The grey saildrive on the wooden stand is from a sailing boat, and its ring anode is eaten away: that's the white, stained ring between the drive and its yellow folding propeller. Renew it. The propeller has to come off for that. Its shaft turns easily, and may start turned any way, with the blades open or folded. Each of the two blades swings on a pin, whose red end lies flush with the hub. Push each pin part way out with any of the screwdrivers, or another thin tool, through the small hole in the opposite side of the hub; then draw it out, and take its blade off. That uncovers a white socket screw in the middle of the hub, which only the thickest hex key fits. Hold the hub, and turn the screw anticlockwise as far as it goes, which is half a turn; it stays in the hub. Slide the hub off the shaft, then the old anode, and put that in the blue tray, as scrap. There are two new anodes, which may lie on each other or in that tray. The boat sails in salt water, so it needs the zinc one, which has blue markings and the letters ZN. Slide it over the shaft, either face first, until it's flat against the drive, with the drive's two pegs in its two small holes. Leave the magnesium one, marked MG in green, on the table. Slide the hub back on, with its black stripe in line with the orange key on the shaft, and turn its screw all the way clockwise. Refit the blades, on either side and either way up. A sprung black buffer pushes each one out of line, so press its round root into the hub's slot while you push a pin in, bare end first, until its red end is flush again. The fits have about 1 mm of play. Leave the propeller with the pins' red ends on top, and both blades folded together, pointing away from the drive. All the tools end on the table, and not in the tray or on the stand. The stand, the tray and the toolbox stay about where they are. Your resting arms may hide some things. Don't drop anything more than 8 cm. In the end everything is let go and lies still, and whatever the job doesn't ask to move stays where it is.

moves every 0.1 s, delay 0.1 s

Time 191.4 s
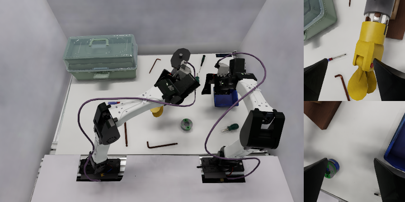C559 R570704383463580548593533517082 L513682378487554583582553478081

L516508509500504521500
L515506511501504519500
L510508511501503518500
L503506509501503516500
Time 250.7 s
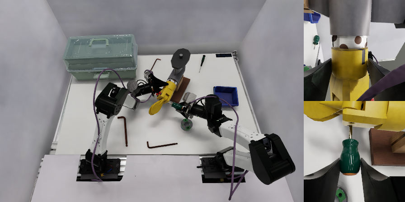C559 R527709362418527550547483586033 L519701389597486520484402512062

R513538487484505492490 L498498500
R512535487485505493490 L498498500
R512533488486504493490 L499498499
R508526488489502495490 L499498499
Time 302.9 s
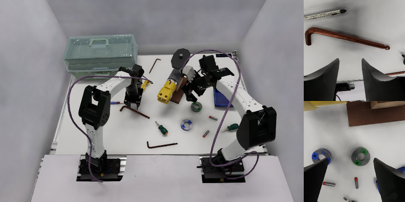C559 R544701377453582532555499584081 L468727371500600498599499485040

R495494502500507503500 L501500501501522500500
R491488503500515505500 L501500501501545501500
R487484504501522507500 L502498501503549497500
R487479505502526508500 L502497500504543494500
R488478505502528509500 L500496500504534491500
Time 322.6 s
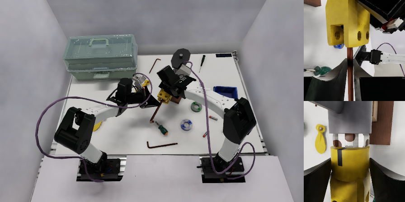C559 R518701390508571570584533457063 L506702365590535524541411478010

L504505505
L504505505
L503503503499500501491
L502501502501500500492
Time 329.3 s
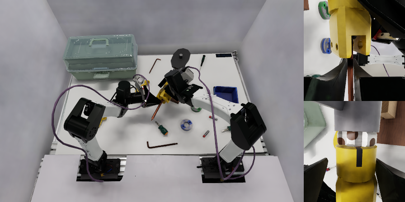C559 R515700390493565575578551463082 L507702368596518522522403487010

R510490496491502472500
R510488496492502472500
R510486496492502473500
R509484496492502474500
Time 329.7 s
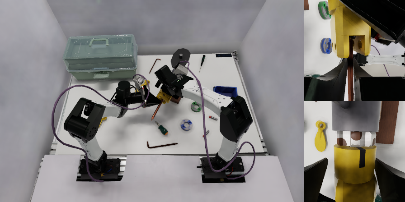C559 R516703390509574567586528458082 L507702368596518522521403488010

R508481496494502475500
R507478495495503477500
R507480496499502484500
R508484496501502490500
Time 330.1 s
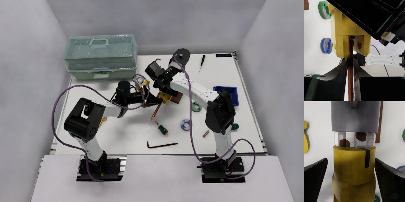C559 R516703390526577558590503456082 L507702368596518522522403488010

R509492495501502494500
R510495496500502495500
R510496496500502495500
R510496496500502495500
R509496495500502495500
R509496495500501495500
R509496495500501495500
R509496496500501495500
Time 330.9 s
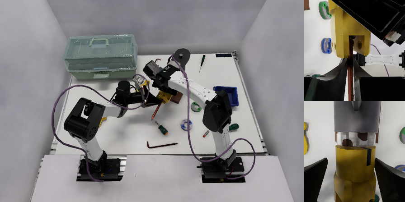C559 R516702390528576558590501456082 L507702368596519522522403487010

R509496496500501496500
R507496497500501497500
R504496498
R501496499
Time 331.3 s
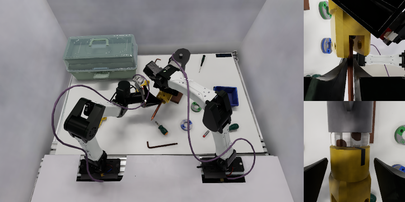C559 R518702389531576557589497454082 L507702368596519522522403487010

R499496500
R498496501
R498496501
R498496501
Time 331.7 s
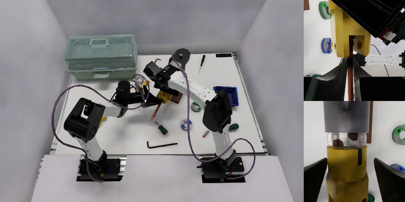C559 R519702389532576557589497454082 L507702368596519522522403487010

R498496501
R498497501
R498497501
R498498500
R499498500
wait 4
R499499501500500500475
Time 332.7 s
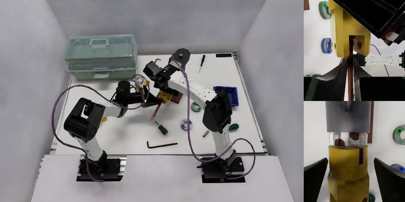C559 R518702389532576557589497454082 L507702368596519522522403487010

R499499501500500500475
R499499500500500500483
R501500499500500499494
R501500499500500499493
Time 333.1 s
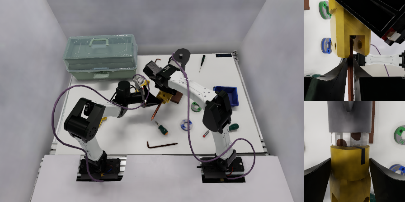C559 R518701390531575558589498454065 L507702368596519522522403487010

R501500499500500499493
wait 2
R503498500500500501490
R505495500500500502490
R505496501504500510504
R504496500508499517500
R501496500509499520490
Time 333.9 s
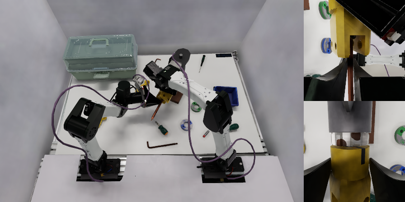C559 R518701390527575561589505454065 L507702368596519522522403487010

R500496501508499519490
R500496501507499516504
R501496499506499515500
R501496500508499519490
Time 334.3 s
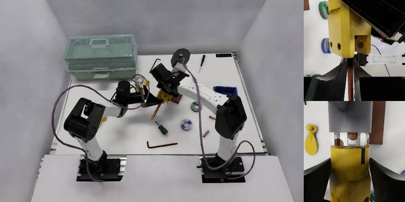C559 R518701390517573566587520456065 L507702368596519522522403487010

R500496500510499523490
R500496500512499526504
R499496500512499527500
R499495500512499528500
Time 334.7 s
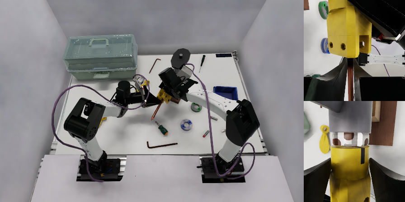C559 R518700390500566575580545460064 L507702367596518522522403487010

R499495500512499528500
R499495500513498528500
R498495500513498528500
R497496500513498528500
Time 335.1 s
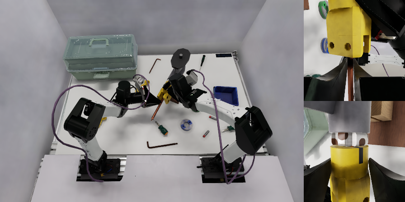C559 R519700389486555583567567467063 L507702367596519522522403487010

R497496500513497528500
R497501500513497528500
R497506500512497528500
R496505499512497528500
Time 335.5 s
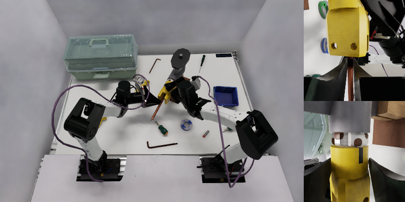C559 R519700389476542588552582475063 L508702367596519522522403487010

R496504498513496529500
R496504498513496529500
R496503498513496529500
R497502498513497529500
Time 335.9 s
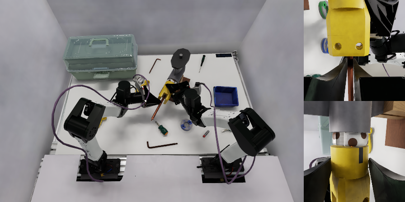C559 R520700389468520592527595489062 L507702368596519522522403487010

R497501498513497529500
R496500500510496522500
R495499502506496514500
R496500501502496508500
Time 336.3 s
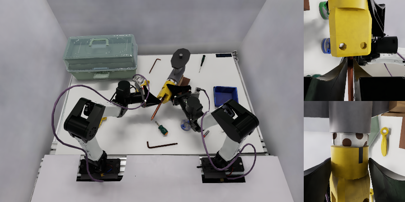C559 R520700389466504594509600499062 L507702368596519522522403487010

R496501501501496505500
R496501501501496505520
R496501501501496505520
R497501500501496504516
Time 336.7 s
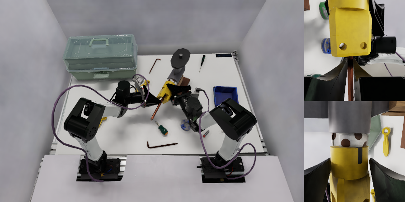C559 R519700390466504594506600498080 L507702368596519522522403487010

R498500499502496503500
R498498498502497503500
R499497498502498502500
R499496498502498501500
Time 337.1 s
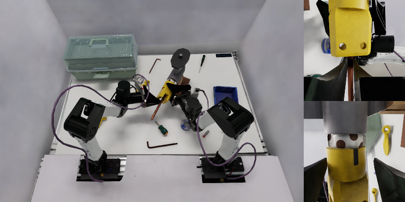C559 R519701390464503593504600498081 L507702368596519522522403487010

R500498498
hold
R499496501502500499500
R496490503503501498500
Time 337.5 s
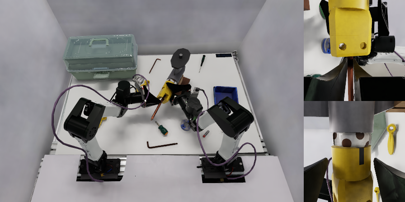C559 R518699389462500593502600501081 L507702368596519522522403487010

R496490503499501491500
R497490503496501484500
R499491502492502478500
R500494500490502475500
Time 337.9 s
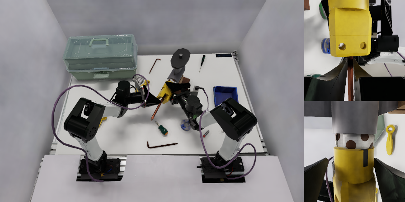C559 R518698390462507592511599497081 L507702368596519522522403488010

R500494500489503474500
R501493500489503474500
R502493498490503473500
R502492496490502474500
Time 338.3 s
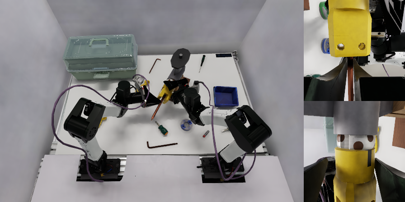C559 R517698391466524591531594487082 L507702368596519523522403488010

R502494495491502476500
R502497495492502479500
R503500494493501481500
R503502494493501482500
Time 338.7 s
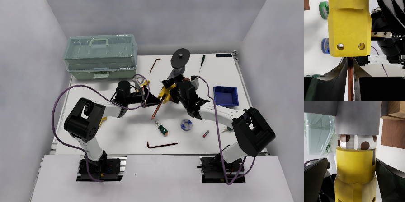C559 R516698391473541587550583477082 L507702368596519523522403488010

R504501494492501479500
R505500494490501476500
R506500495489501473500
R506500494489501471500
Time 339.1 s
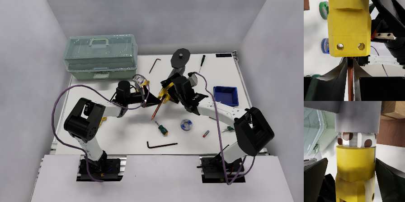C559 R516699391479551584562573471082 L507702368596519523522403488010

R507497494489501471500
R508494494490501471500
R509496494493502480500
R511497495496502488500
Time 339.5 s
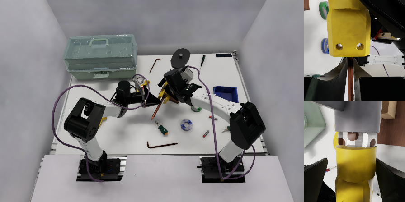C559 R515700391492564576576553463082 L507702368596519523522403488010

R511499495499503495500
R510499496499502495500
R509499495499502495500
R508499494499502495500
R508499494499502495500
R508499494499501495500
R508499494499501495500
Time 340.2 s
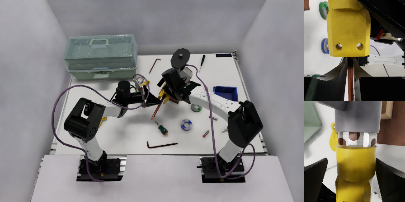C559 R515700391494566575578550462082 L507702368596519523522403488010

R508498495500502496500
R506497497500502497500
R505495499
R502494500
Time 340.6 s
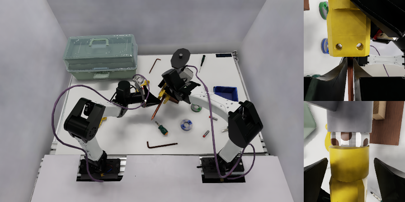C559 R518702390498567574579546460082 L507702368596519523522403488010

R500494500
R499494501
R498495500
R498498501
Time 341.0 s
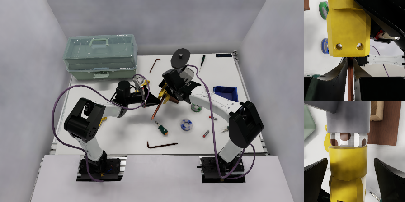C559 R518700390499567574579546460082 L507702368596519523522403488010

hold
hold
hold
R499500500500499500475
R499500500500499500475
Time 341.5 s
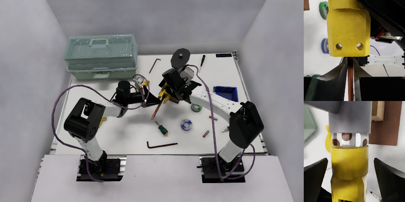C559 R518700390499567575579546460078 L507702368596519523522403488010

R499500500500499500483
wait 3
R498500500501500500506
hold
R500498500501500503500
R502496501502501505500
R502495501505501511500
R502495500509501518500
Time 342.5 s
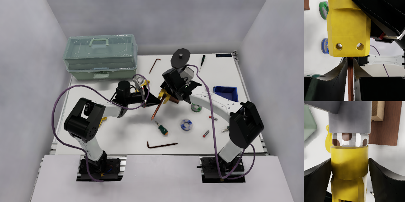C559 R518700390498566575579547460062 L507702368596519522522403488010

R500495499512500523500
R500494499512499525500
R500494499512499525500
R500494499512499525500
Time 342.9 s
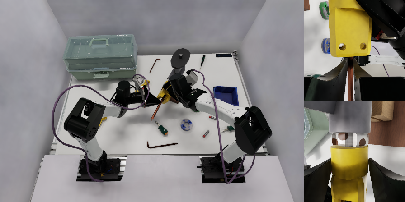C559 R519700389486555582566567467062 L507702368596519522522403486010

R500496499512499525500
R501499499512499525500
R500502498511499525500
R500504498511498525500
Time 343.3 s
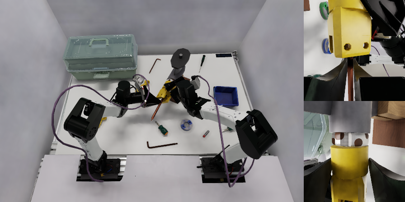C559 R519700389476542587552582475062 L507702368596519522522404486010

R500504497511498525500
R500503497511498525500
R500503497511498525500
R500503497511498526500
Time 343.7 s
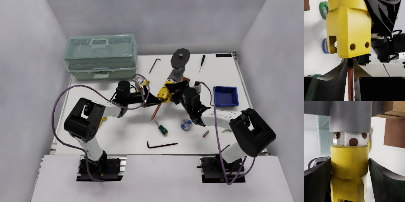C559 R519699389468523592531594487062 L507702368596519522522403486010

R501502497512498526500
R501502497512498526500
R500500499509498518500
R499499501505498511500
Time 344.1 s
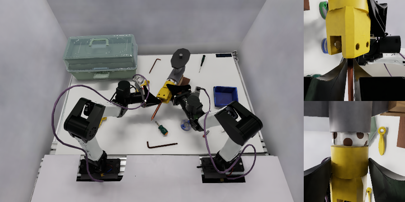C559 R520700389466506594511599497062 L507702368596519522522403487010

R499500501502498505500
R499500501501498503500
R499501501501498503520
R499500501501498503520
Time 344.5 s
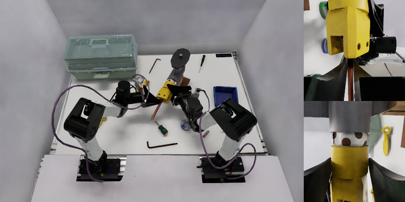C559 R520699389466503594507600500065 L507702368596519522522403488010

R499501501501498502516
R499503501
R499504501
R500503501
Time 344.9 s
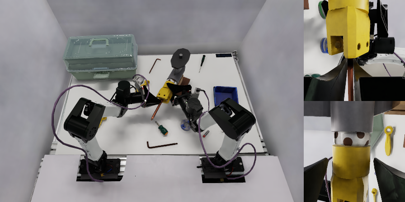C559 R519700389464501593505600500081 L507702368596519522521403489010

hold
hold
hold
R498494502502500500500
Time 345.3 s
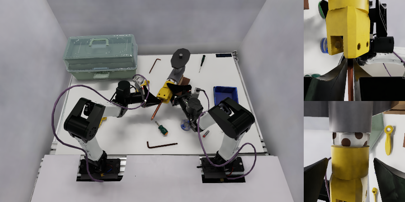C559 R519699389464501593504600501081 L507702368596519522521403489010

R495487504503500500500
R496487504500500493500
R498491502495500487500
R500495499491501480500
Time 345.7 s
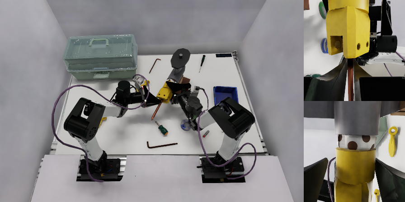C559 R518697390464502593506600500081 L507702368596519522522403488010

R501495497490502477500
R500494497490502477500
R498493496491502477500
R501496497494502483500
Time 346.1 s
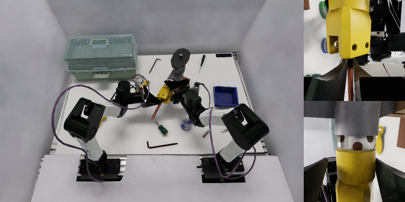C559 R517698391465521592526596488082 L507702368596519522522403488010

R503498496497501489500
R504500495499501494500
R504502495499501496500
R503505495499500496500
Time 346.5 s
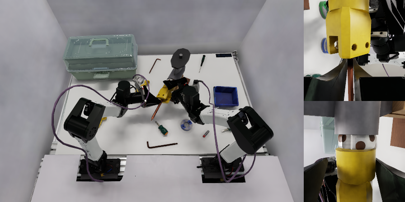C559 R517698391467526591532594485082 L507702368596519522522403488010

R504507495499500496500
R503507494499500496500
R502506493499500496500
R503506494499500496500
R503506494499500496500
R503506494499500496500
R503506494499500496500
R503506494499500497500
R503506494498500497500
R503505496
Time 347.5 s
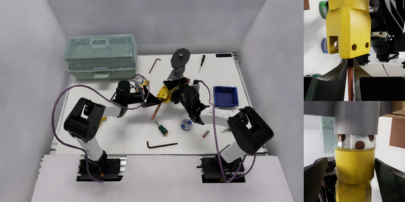C559 R517698390467526591533593485082 L507702368596519522522403488010

R503504497
R502504498
R501504499
hold
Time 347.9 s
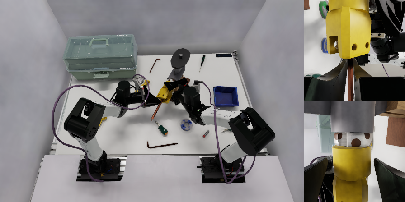C559 R518700389467528590535592484082 L507702368596519522522403488010

hold
hold
R499499501501500500475
R499499501501500501475
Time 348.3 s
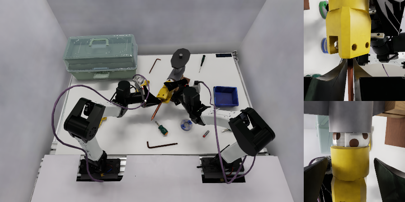C559 R518700389468528590535592484078 L507702368596519522522403488010

R499499500501500501483
R499498501
R499498501
R499498501
R499498501501500501506
R499498501
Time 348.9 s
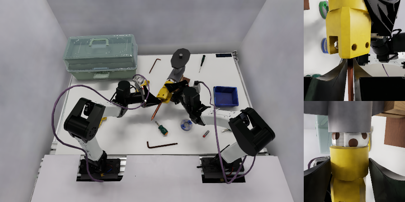C559 R519700389468528590535592484062 L507702368596519522522403488010

R499498501501500501520
R499498501501500501520
R499499501500500500516
R500503500
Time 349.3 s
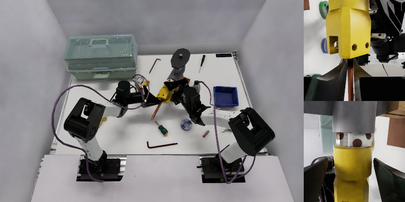C559 R518698390467526591534593486081 L507702368596519522522403488010

R500505499
R501505500
R501505500
R501505500
R501504500
R501499501500501499500
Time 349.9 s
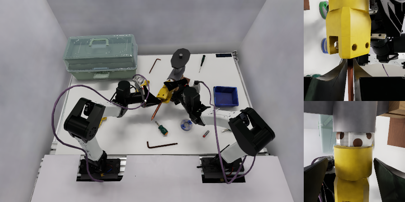C559 R518699389467526591534593485081 L507702368596519522522403488010

R501494503501502499500
R501492503499502494500
R500491503496501488500
R499490503494500484500
